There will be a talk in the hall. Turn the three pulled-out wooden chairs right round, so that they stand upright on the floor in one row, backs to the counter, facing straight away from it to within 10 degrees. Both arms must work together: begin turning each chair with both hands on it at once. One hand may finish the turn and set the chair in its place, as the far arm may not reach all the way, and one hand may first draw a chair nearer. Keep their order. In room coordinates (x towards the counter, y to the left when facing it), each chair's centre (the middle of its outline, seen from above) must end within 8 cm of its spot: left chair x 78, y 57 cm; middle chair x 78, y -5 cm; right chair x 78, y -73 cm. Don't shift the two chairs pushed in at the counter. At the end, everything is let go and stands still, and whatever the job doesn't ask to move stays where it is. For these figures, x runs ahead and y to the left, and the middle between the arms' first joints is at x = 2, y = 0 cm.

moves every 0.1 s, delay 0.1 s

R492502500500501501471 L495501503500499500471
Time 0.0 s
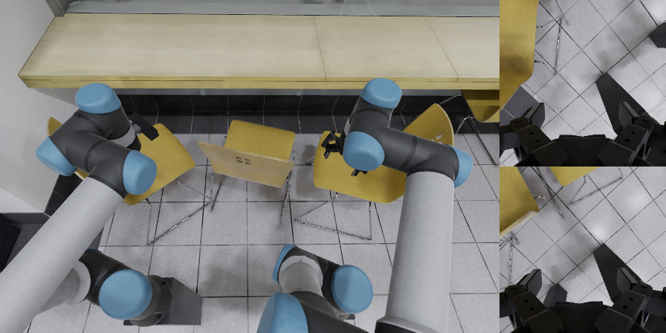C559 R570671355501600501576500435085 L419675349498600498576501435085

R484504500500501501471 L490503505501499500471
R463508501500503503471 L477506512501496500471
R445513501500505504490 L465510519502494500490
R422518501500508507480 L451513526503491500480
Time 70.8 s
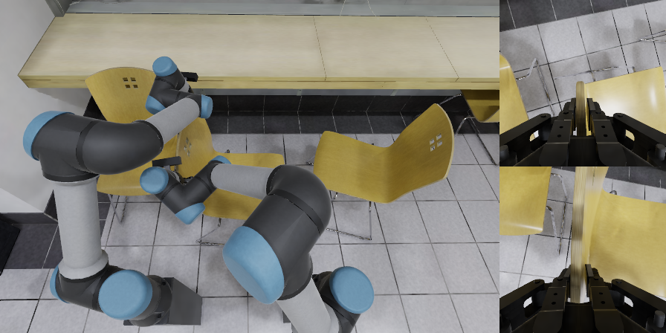C559 R436729367502590544598490515013 L442723455521596521596485475012

R481499487499507501490 L510505484499508499490
R483500496499505500490 L507507492498506499490
R486502504 L503510501498504498490
R488503509498501500490 L500511507498503498490
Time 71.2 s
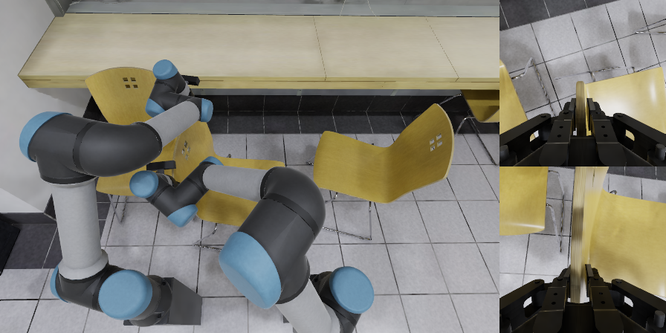C559 R432729364505590542599491509013 L443724451522596519594485470012

R489505512 L497514510497502498490
R489505514498500500490 L496515512497501498490
R489506514 L495516513497501498490
R489507514498500499490 L494516513497501498490
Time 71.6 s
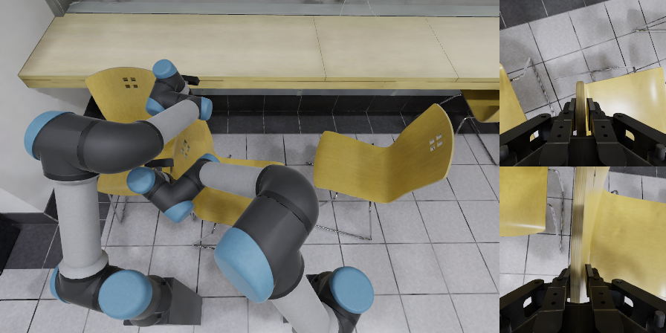C559 R430731367506591541599490508013 L442726454523596518593483469012

R488507513 L494517512497501497490
R488508513 L493517512497500497490
R488508511498500499490 L493516510497500497490
R489508509 L493515508498500498490
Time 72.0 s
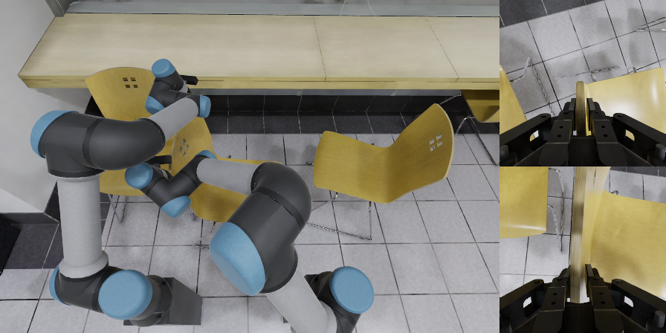C559 R427733370507592540599490508013 L440730457524596516593482469012

R491506506499499499540 L495512505498501498540
R493504504499499499540 L497509503499501498540
R495503502500499499540 L499506501499501498540
R497502500500500500540 L501504499499501499540
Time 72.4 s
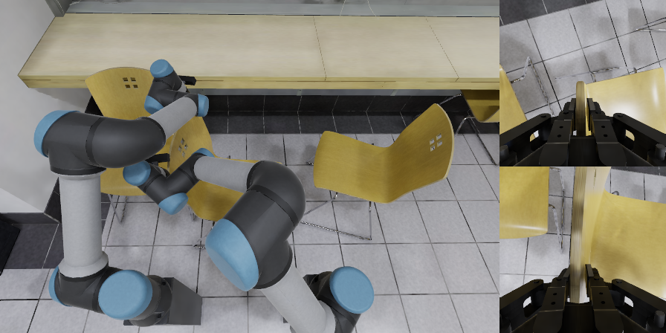C559 R425734372507592539599489508016 L438732459525596515593480469014

R498501500500500500538 L502504498499500499540
R499501499500500500523 L501505498499500499525
R499501499500500500509 L501505497499500499510
L500505497
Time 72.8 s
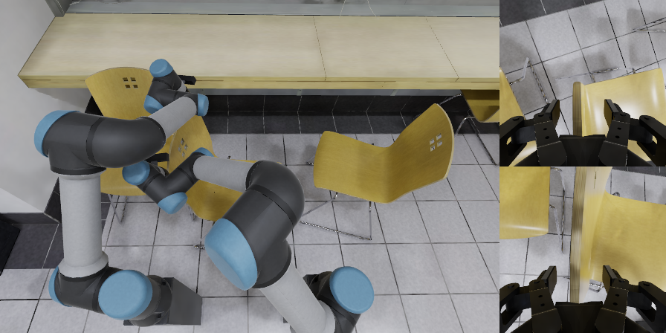C559 R425734372507592539599489508054 L439732460526595515593480469053

L500505498
L499504498
L499502499
hold
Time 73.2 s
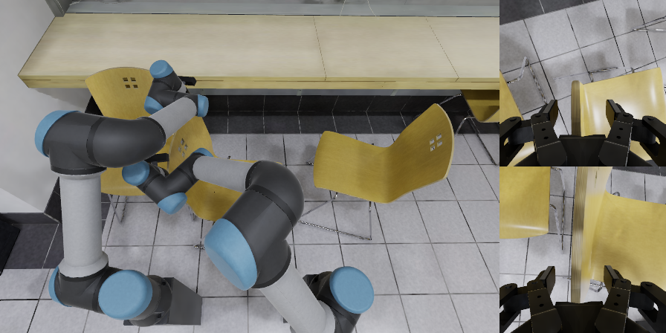C559 R425734372507592539599489508056 L439733459527595514593479469056

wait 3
R500493497 L497492499
R499486494 L495485498
R496471487 L491469496
R494457482 L488454494
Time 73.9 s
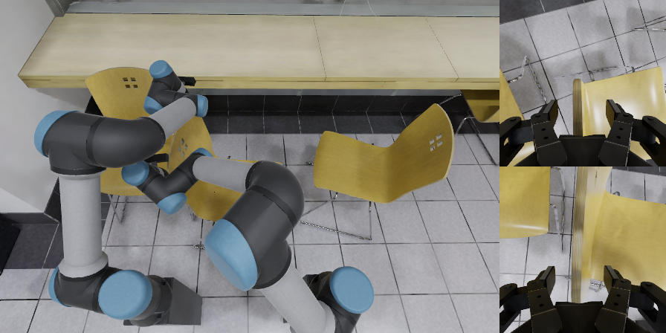C559 R425733371507592538599489508056 L438732459527595514593479469056

R494454482 L484442488500499500500
R496456484 L481435484
R500462490501501501500 L475427469498498499500
R504468495502501502500 L469423455497498499500
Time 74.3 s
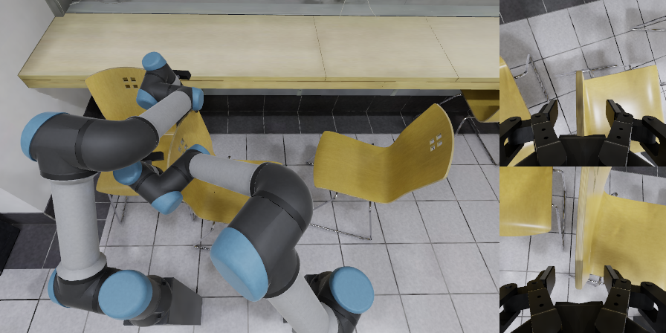C559 R423724367507592538599488508056 L435721456526596514593479470056

R510473503503501504500 L464423439495497498500
R515477509504501505500 L460425427494497498500
R521481517506501507500 L458432416494496498500
R526484525507500508500 L457438409494496498500
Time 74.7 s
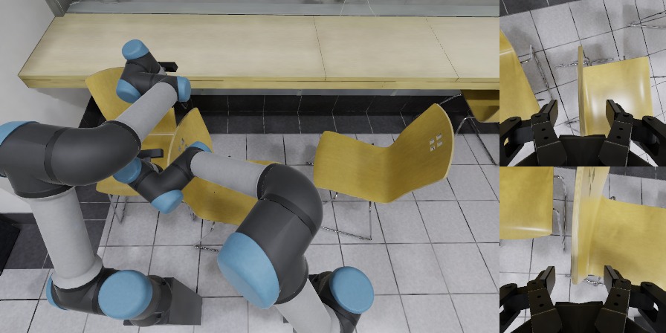C559 R425718367506591540599491507056 L426704444527596511593477473056

R532488537508500510500 L458448401494495498500
R536490546509500511500 L460456396494494499500
R539492563510500513500 L465470391495493500500
R541493577511501514500 L470482388496491500500
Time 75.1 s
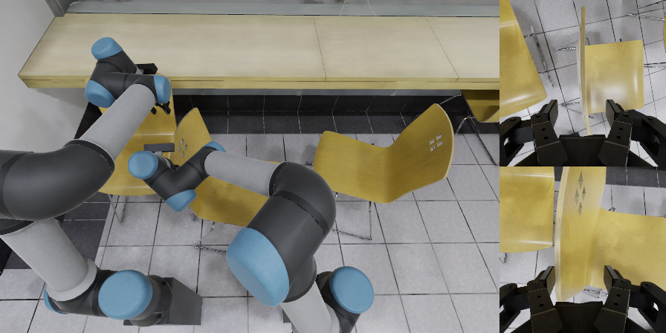C559 R432716375499589546600498507056 L416691421528596507594474478056

R536492592509502513500 L480499392498490501500
R532492602507504512500 L489512397499489502500
R521491610503507508500 L499526410501488502500
R512490614499509505500 L507535420502488503500
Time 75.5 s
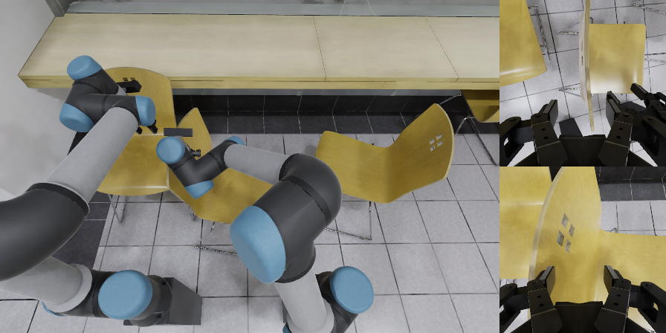C559 R440714395490585552600508506056 L410690395526596506596475486056

R499488616494512500500 L514542433503489503500
R489487616489515496500 L519547443503490503500
R479488613485517492500 L523551454503491502500
R472490610483519490500 L525553462502492502500
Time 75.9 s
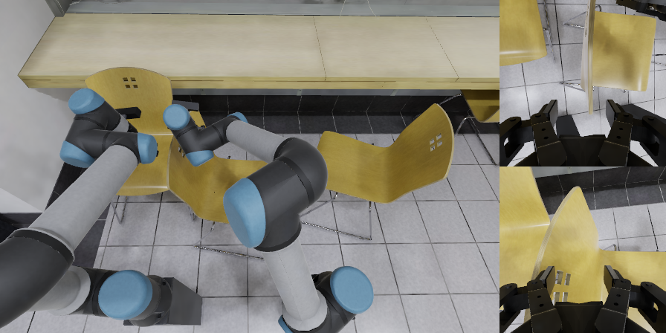C559 R439711426495587549599509494056 L413701376523597511597478496056

R472499598483519489500 L525552472502493501500
R474507585484518489500 L523551480501494501500
R484516563488514492500 L518541488501495501500
R494522545491511494500 L514533493501497501500
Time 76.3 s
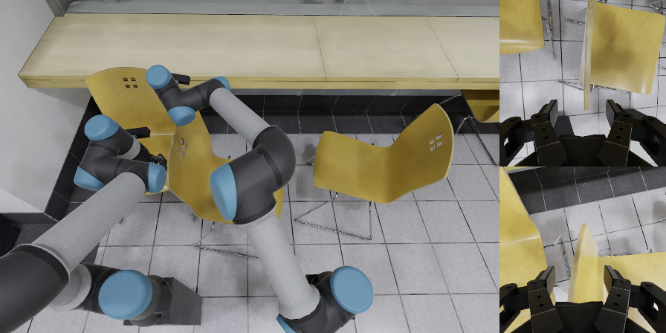C559 R432710447508592538598500481056 L418712370521597513598479501056

R500519527495507496500 L509522497
R503514516497504498500 L506513499
R503509509 L504507500
R503505505 L502503500
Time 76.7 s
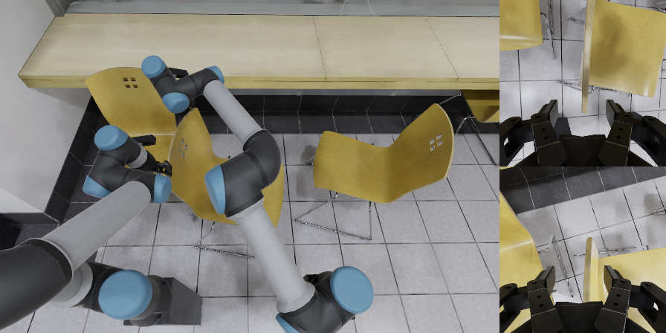C559 R431715455514594532596495474056 L420719369520597514598479503056

R503503503 L502501500
R503502502
R502501502
R502500501
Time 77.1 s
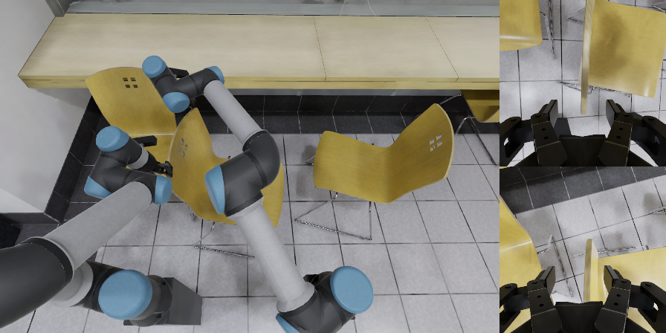C559 R431716456514594532596494474056 L421719369520597514598479503056

hold
hold
hold
hold
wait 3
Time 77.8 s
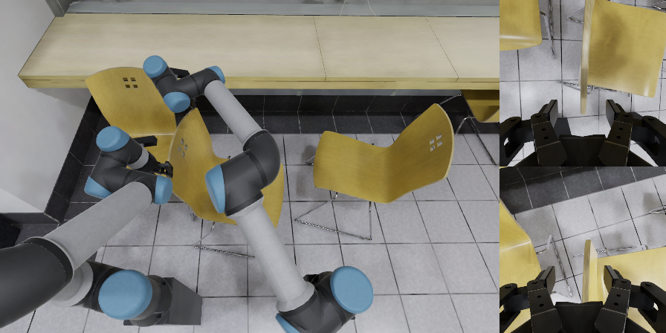C559 R432716456514594531596494473056 L421719369520597514598479503056

R499498500
R499498500
R499498500
R500502501 L501504501
R502506502 L502508502
R504514504 L504516503501499500500
R507521506 L506524504
R509527508 L507531504
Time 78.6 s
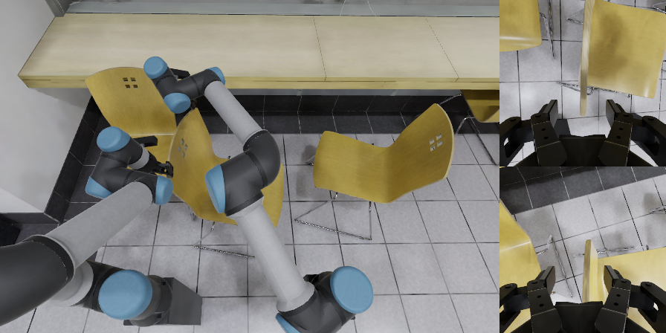C559 R432718457514594531596494474056 L422721370520597515598479503056

R511531510 L508535504
R512534510 L508537504
R512536510 L508538504
R511534509 L507533503
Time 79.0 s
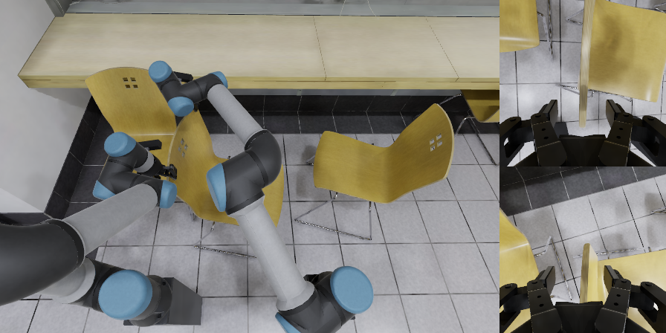C559 R434723459514594532596495474056 L423728371520597515598479504056

R509531507 L505529502
R507524505 L504521501
R505518503 L502514500
R504514502499500499460 L501510499500500500460
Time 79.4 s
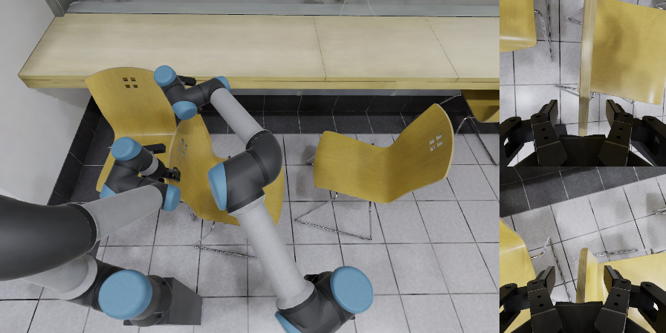C559 R436729461514594532596495474056 L425734372520597515598479504056

R503511501499500499460 L501507499500500500460
R502509501499500499460 L501505499500500500460
R502506500 L501504498
R501502500500500500460 L500503498499500500460
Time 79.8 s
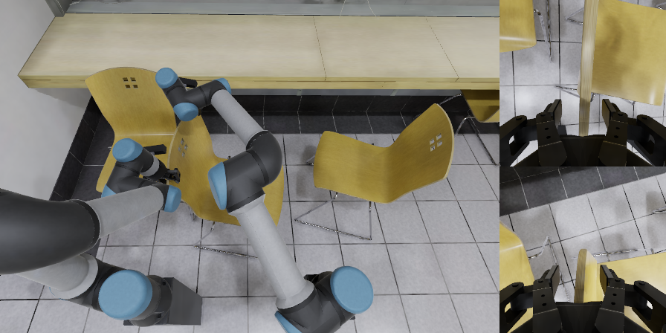C559 R436731461514594531596494474040 L425735372520597516598479503040

R500499500500500500471 L500502499499500500471
R500498500500500500485 L500501499500500500485
R499496500500500500488 L500500500500500500488
R499495499500500500490 L500500500500500500492
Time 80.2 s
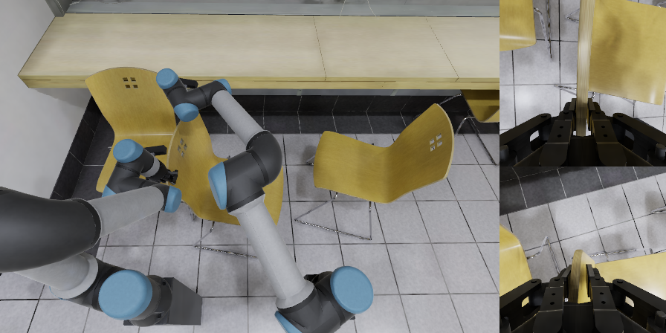C559 R437732461515594531596494474014 L425736372520597515598479504011

R498496499500500501490 L500500500500500500493
R498496499500500501490 L499500500500500500493
R499493498 L501497499
R501489496 L502493498
R505485493501500502490 L507491494501500501490
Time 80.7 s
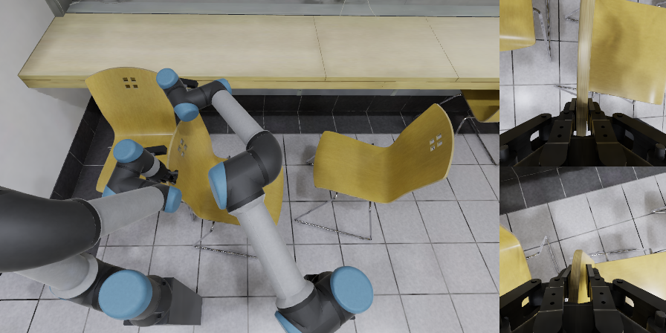C559 R437732461515594531596494474014 L425736372520597515598479503011

R509482490502500502490 L510488492
R513478488503500503490 L513486490502500502490
R515475487503500503490 L515485489503500502490
R516474486503500503490 L515484488503500502490
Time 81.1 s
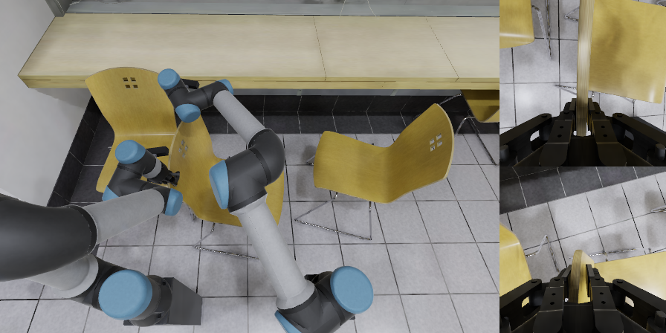C559 R439731459514594531596495474014 L427735370519597515598480503011

R516472485504500503490 L515484487504499502490
R514471485504500503490 L514485487504499502490
R513471484504500503490 L513486487504499502490
R510473486504501503490 L507488488503501502490
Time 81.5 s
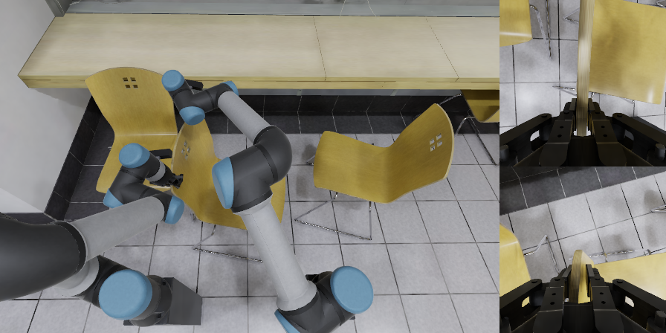C559 R443728454512594533596497474014 L431732365517597517598482503011

R507476487503503502490 L500491490503502501490
R504479488503504502490 L495493492502503500490
R503481489503504501490 L491494493502504500490
R502481490503505501490 L489495494502504500490
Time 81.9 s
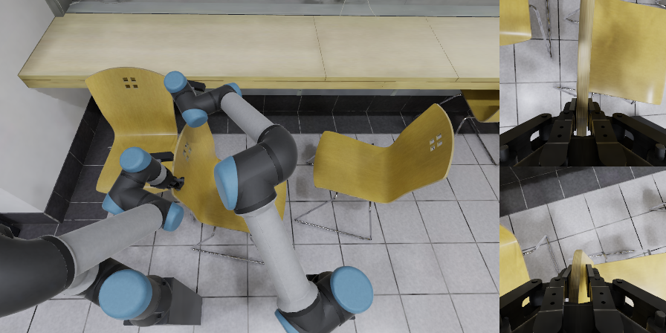C559 R446726451512594533596498472014 L432731363517597518599483501011

R501482490503505501490 L488495494502504500490
R501482490503505501490 L487495494502504500490
R501482490503506501490 L487495495502505500490
R503481489503506501490 L486496495502506500490
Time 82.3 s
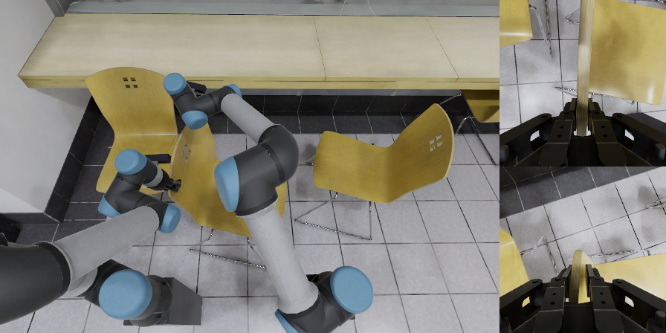C559 R447725449513593533595498469014 L429730361517597518599483497011

R504481488503507500490 L486496495502506499490
R506481487503508500490 L485496494502507499490
R507481485503509500490 L484496494502508499490
R511481485503510500490 L483496495502509499490
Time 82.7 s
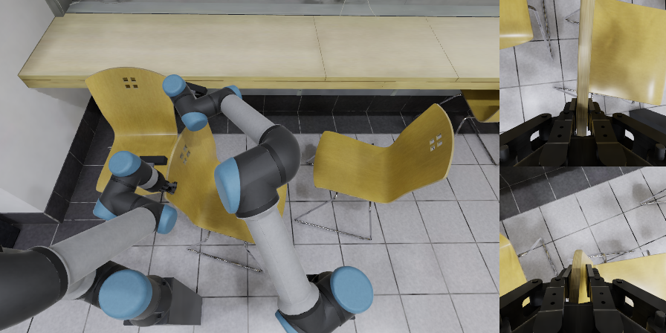C559 R448725446516593533593497463014 L426730359518597517598483492011

R514482484503511500490 L483496496502511500490
R519482485502513500490 L484496499502512500490
R523483486502514500490 L486496502501513500490
R528483488502515500490 L488496507501514500490
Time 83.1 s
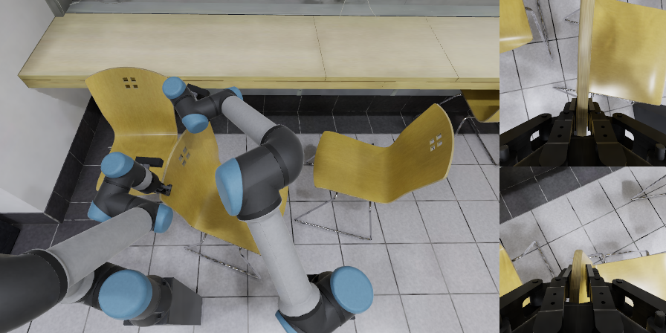C559 R452724442520593532589497455014 L423730357520597516597483483011

R532484490502515500490 L491496511501514500490
R536484492502516500490 L494496515501515500490
R540485493502516501490 L497496518501515499490
R543485495502516501490 L500496521501515499490
